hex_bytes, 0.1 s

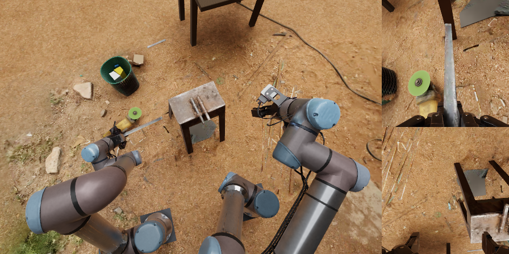R 294 722 324, -11 88 46, -96 2 -28, 88. L -396 1137 330, 20 82 53, 40 43 -81, 20. Camera 930, 0 95 32, 100 0 0

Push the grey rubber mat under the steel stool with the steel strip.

8008008008008008000007DE72B69E90177C812FFF
